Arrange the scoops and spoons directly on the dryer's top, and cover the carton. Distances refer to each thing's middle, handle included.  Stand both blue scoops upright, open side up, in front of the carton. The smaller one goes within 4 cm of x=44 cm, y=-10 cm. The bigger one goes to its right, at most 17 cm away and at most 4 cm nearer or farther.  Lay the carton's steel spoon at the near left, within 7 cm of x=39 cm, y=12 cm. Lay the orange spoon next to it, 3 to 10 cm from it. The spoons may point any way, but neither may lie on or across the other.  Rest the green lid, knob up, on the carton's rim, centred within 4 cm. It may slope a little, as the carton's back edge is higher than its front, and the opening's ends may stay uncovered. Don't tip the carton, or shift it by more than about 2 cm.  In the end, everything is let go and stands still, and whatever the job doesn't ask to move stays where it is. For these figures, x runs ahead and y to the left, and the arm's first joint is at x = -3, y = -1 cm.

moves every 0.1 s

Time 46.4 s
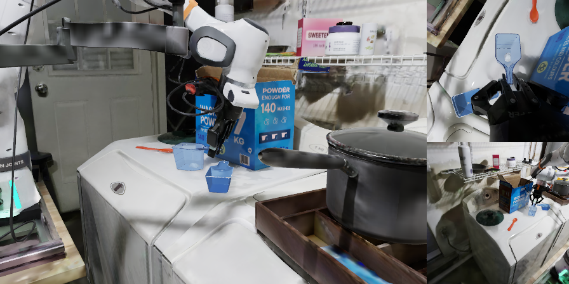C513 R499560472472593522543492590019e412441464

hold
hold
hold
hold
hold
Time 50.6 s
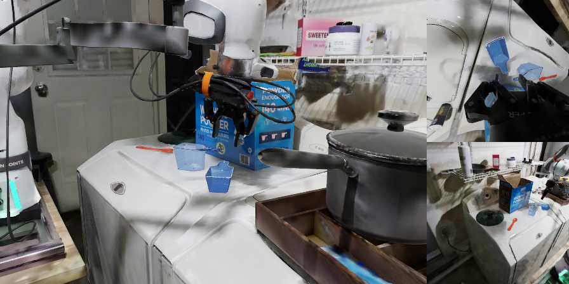C513 R507547452490595531414477545055e406436454

R496512497503476485500
R496512499503479487500
R496507500502486490500
R496506501501489492500
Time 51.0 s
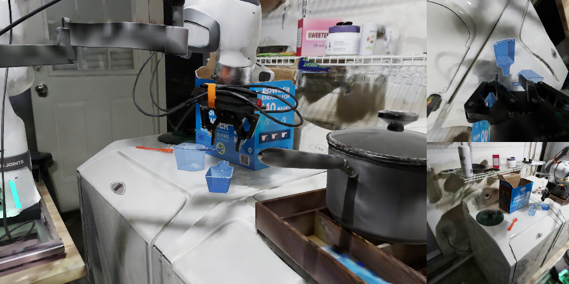C513 R507551451493594532406483528055e406436453

R497507502501490492500
R497508503501490492500
R497510503501489492500
R497508501501491493500
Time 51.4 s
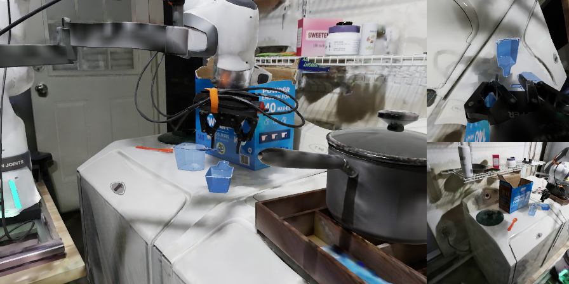C513 R507553452494594533403487520055e406437453

R497506500500494494500
R498504499500496495500
R498502499500497495500
R498502500500497496500
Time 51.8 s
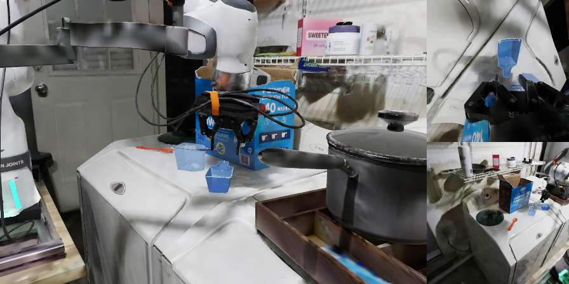C513 R507554452495594533402488518055e406437453

R497501500500497496500
R497501500500497496500
R497501500500498496500
R497501499500498496500
R497501499500498496500
R497501499500498496500
R497501500500498496500
R497501500500498496500
R496500500500498497500
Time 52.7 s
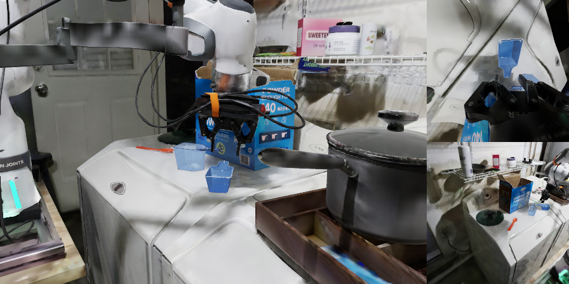C513 R507554452496594533402489518055e406437453

R497499500500498497500
R497498500500498497500
R497498500500498497500
R497508504500498498500
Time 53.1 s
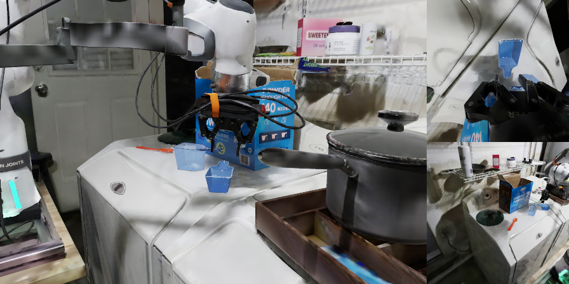C513 R507554452496594533402490517055e406437453

R497516506500498498500
R497521508500498498500
R498518505500498498500
R499517504500498498500
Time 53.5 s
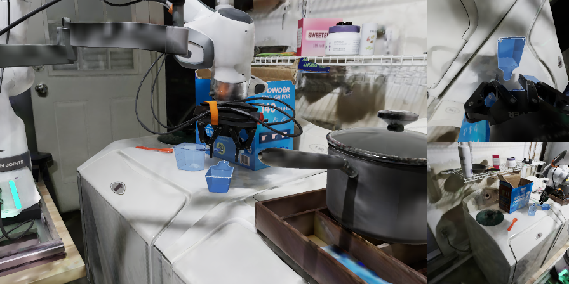C513 R506559454495594533402489517055e407437453

R499514503499498497500
R500513503499498497500
R499512504499498497500
R499511504500498498500
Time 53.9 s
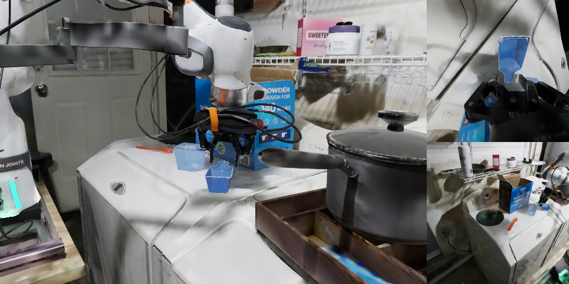C513 R506563455496594533402490516055e409438453

R499511504
R499511503
R500509503499498498500
R500507502499498498460
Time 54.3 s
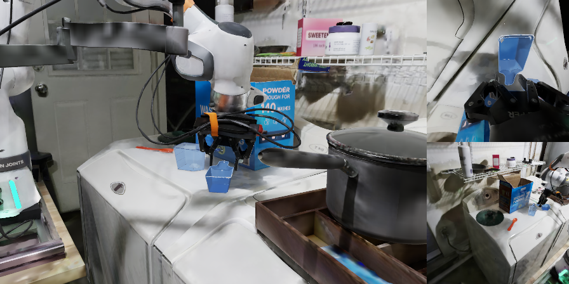C513 R506565456495594533402489516054e410439454

R500504501499498498460
R499502500499498497460
R500501500499498497460
R499501500500498498467
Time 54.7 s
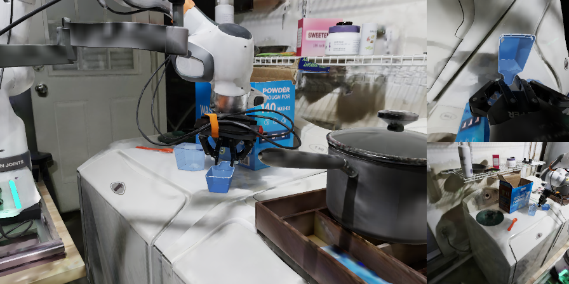C513 R506566456496594533402490516030e410439454

R499501501500498498471
R499501501500498498471
R499501500500498498471
hold
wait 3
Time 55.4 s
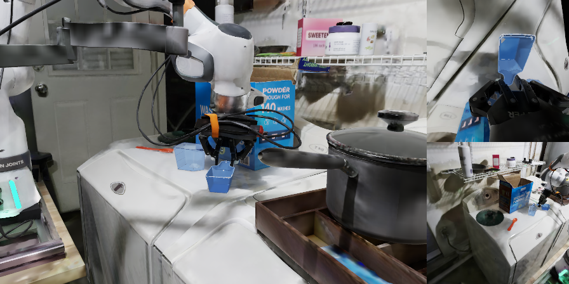C513 R506566456496594533402490515030e410439454

R498501500
R498501500
R498501500
R498501500
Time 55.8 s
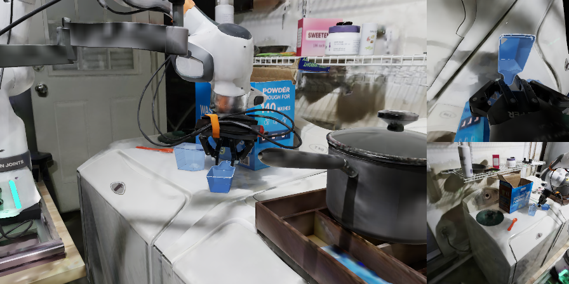C513 R506566456496594534401491514030e410439454

R497501500
R497501500
R497501500
R497501500
R497501500
R497501500
R498501500
R498501500
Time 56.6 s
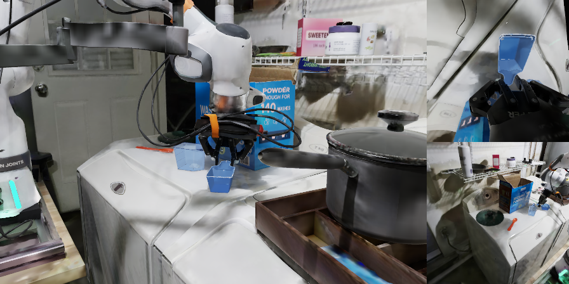C513 R506566456497594533401492514030e410439454

R498501500
R498501500
R498501500
R498490500
R498478500
R496454503499505501490
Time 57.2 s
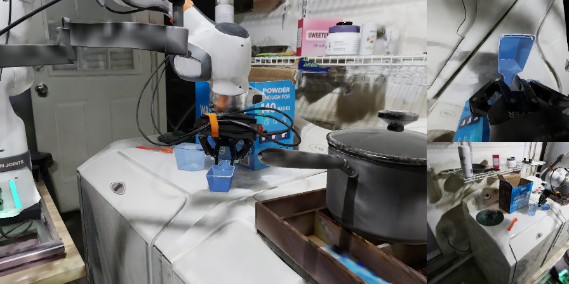C513 R506565456497594533401492514030e409439454

R495432507499510501490
R487421521499516501490
R479419533499519502490
R472438541499518503490
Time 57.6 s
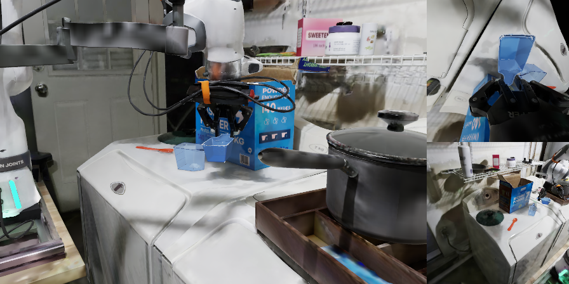C513 R506546462504594533404494527030e397432455

R468458543499516503490
R468478542499515503490
R470490539498515502490
R473496538498515501490
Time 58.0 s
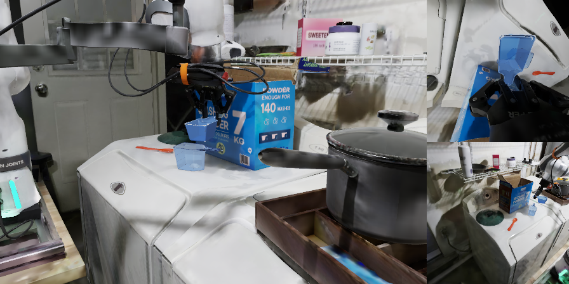C513 R497539476506594534409492540030e385428457

R475498538498515501490
R475497539498515501490
R476496539499514500490
R476496540499513500490
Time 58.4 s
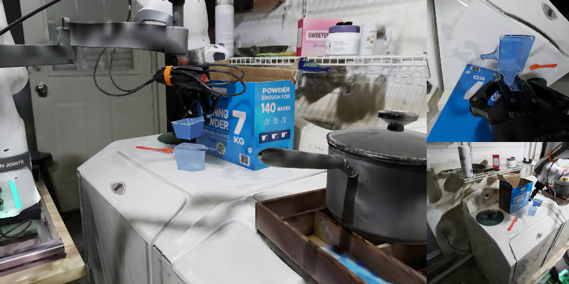C513 R490541488509594532414491550030e378426458

R476496540499511499490
R476496540500509499490
R476496541500506499490
R478498541500505500490
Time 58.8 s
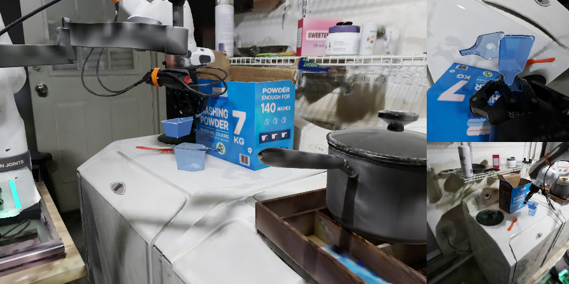C513 R482543500511595531417492555030e373426459

R479501541500504500490
R484510538500504500490
R488519535501504500490
R495528527501503500490
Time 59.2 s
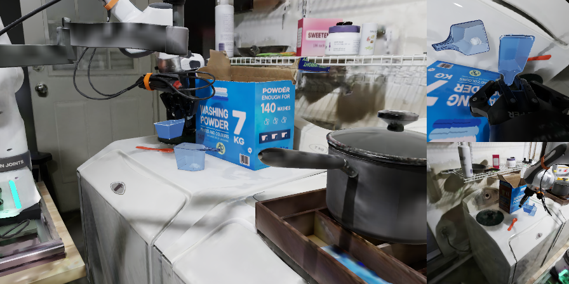C513 R475548510512594531417492556030e372426460

R502532521500503500490
R507529515
R510526513
R510521511
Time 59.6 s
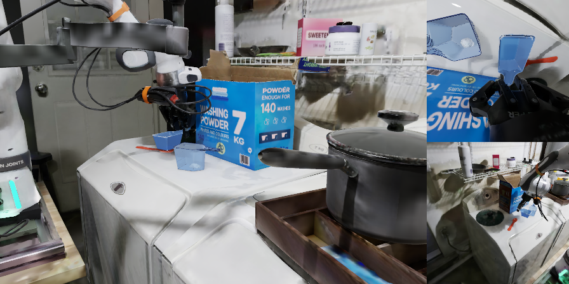C513 R474557513512595530418492557030e378427463

R510516511
R510513510
R510509510
R510507510
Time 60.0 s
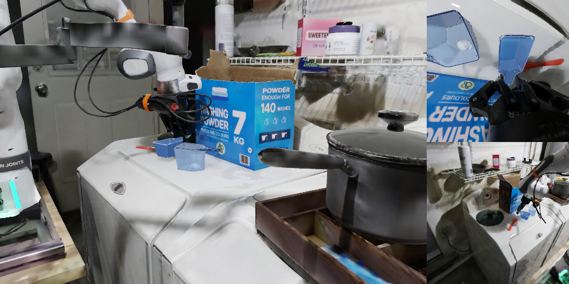C513 R474563513512595529419492558030e382428465

R510506510
R510506511
R510506511
R510504511
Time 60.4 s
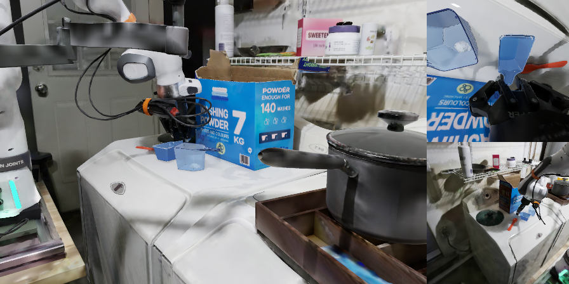C513 R474565513512595529419493558030e384428466

R510501511
R511499511
R510499510
R510499510
R510499510
R510499510
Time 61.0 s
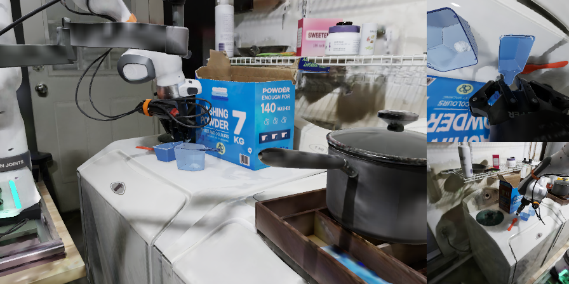C513 R474565513512595529419493558030e385428466

R510499510
R509500509
R508500507
R505500503
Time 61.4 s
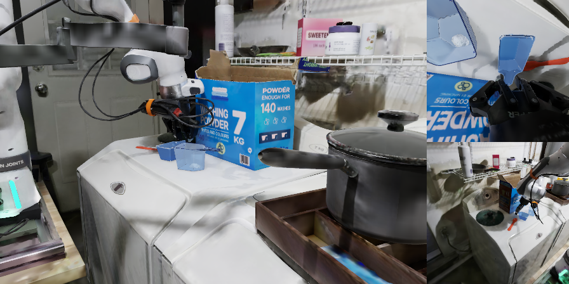C513 R476565515512595530419492557030e386429467

R503500501
hold
hold
hold
R501500499500500500522
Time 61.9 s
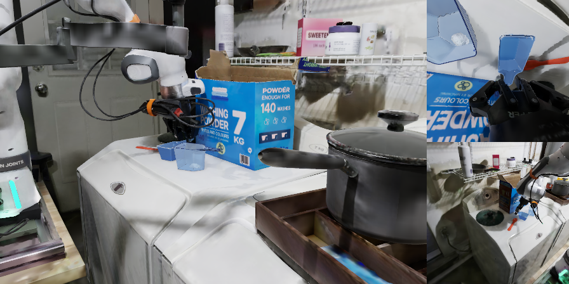C513 R476565516512595530419492557030e387429467

R501500499500500500522
R500500499500500500522
R501499499501500500514
R501498499501500500506
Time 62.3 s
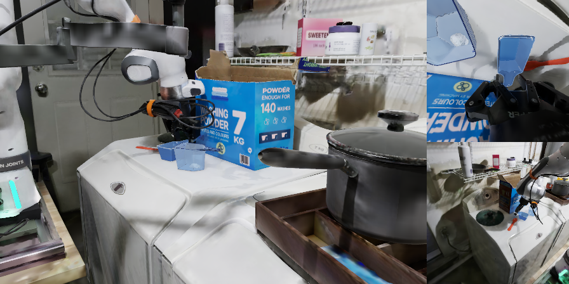C513 R476566516512595530418492557052e387429467

R502497499
R502497499
R501497499
R501497499
R501497499
R501497499
R501497499
R500485497
R499474495
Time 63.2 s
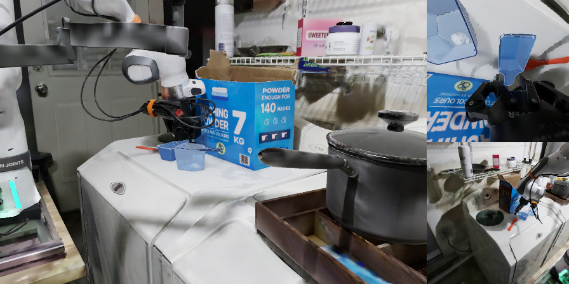C513 R477565516513594531418492557052e386429466

R496452491500495500500
R492432488501491501500
R491418484502484501500
R490412480502480500500
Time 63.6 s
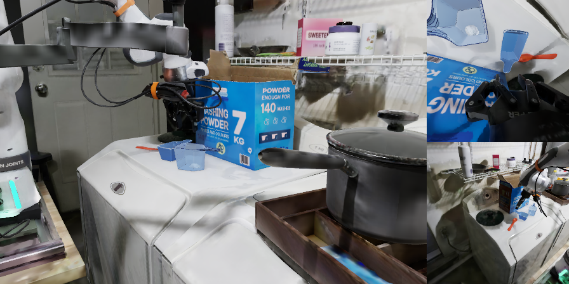C513 R478552515511594533414492550052e379427463

R491415478503475499495
R493422478503473499495
R499430478503472499494
R504435479503472498500
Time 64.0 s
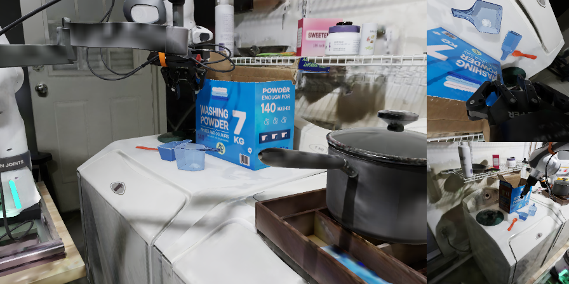C513 R478525510504591541403494523046e367425457

R514442481504472498500
R521446483504472498500
R533454489504473498500
R543461496505473498500
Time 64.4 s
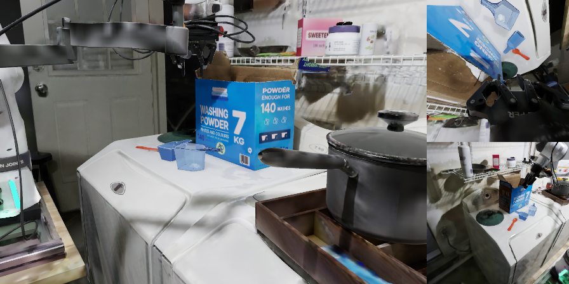C513 R485507506497589546400499496045e371426456

R548474504505475498500
R550483511505477499500
R549493516505479499500
R548497519505480499500
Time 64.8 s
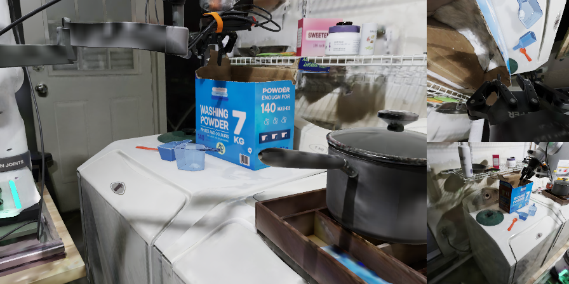C513 R498501510491586551404506473045e386429460

R546501522505481499500
R543504522505483499500
R531503515503487500500
R525506513502489501500
